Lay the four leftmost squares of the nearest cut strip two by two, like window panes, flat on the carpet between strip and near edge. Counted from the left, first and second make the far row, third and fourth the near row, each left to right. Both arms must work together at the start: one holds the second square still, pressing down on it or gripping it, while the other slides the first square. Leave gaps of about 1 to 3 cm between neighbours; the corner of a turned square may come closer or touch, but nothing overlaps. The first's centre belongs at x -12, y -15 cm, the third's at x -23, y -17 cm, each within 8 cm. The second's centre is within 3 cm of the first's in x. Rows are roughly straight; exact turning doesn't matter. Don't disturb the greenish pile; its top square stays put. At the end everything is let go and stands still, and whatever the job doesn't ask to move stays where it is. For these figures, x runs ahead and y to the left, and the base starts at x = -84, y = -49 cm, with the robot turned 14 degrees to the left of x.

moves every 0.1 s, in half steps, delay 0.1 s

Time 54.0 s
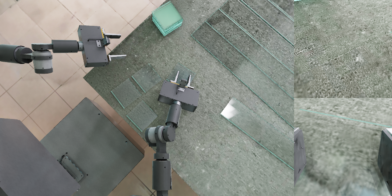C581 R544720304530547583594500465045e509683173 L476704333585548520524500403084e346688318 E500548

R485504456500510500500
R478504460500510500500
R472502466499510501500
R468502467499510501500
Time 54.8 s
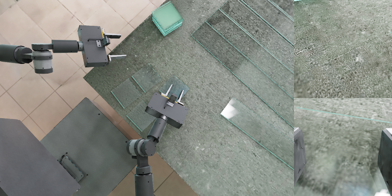C581 R534720288543547577587500451045e495691162 L476704333585548520524500403084e346688318 E500548

R465500470500510500500
R465502470500510500500
R465502470500510500500e479504484
R468502470499510501500e485502484
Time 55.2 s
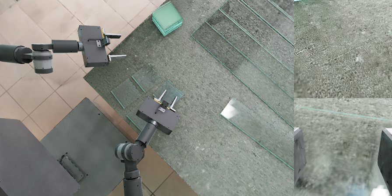C581 R526720282548547574583501445045e487693158 L477704333585548520524500403084e346688318 E500548

R475502474497508500500
R479500482500506500500
R489502491
R497502497
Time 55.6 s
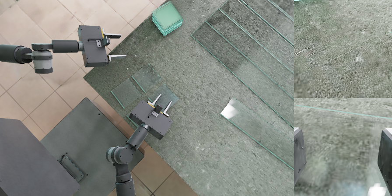C581 R522720278552548571581500441045e484694156 L477704333585548520524500403084e346688318 E500548

hold
hold
R500486500
R500474500
R509468483
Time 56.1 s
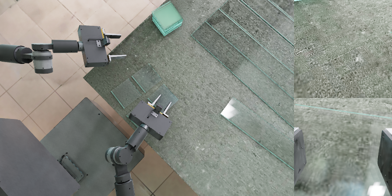C581 R522720278552549570581500441045e484694156 L477704333585548520524500403084e346688318 E500548

R514466466
R524464445500502500539e524502456
R531458429500500500539e529500444
R536458422500500500515
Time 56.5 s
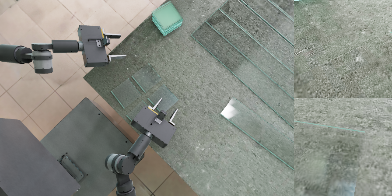C581 R526711269552548571581500441077e487694150 L476704334585548520524500403084e346688318 E500548

R537458421
R533466431
R530470439
R521478453
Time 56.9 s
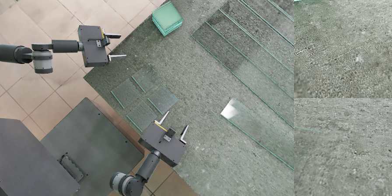C581 R534702252552548571581500441084e491693136 L476704334585548520524500403084e346688318 E500548

R513484468
R506492486
R503498497e492500500
Re490502501
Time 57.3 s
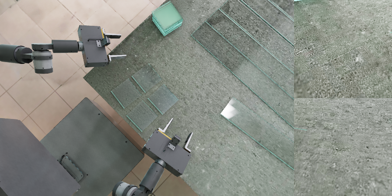C581 R536700248552548571581500441084e492692132 L477704333585548520523500403084e346688318 E500548

hold
hold
hold
hold
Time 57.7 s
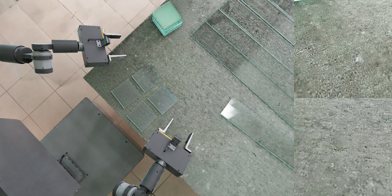C581 R536700247552548570581500441084e491692132 L477704333585548520524500403084e346688318 E500548

hold
hold
hold
hold
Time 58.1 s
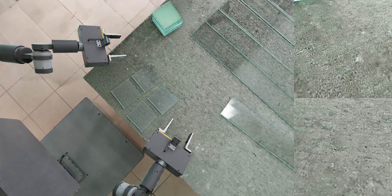C581 R536700247552548570581500441084e491692132 L477704333585548520524500403084e346688318 E500548

hold
hold
hold
hold
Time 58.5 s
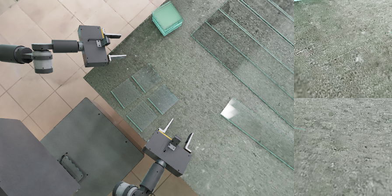C581 R536700247552548570580500441084e491692132 L477704333585548520524500403084e346688318 E500548

hold
hold
hold
hold
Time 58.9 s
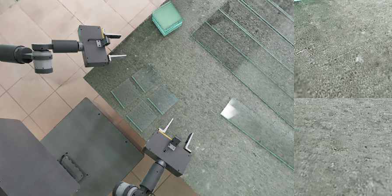C581 R536700247552548570580500441084e491692132 L477704333585548520524500403084e346688318 E500548

done
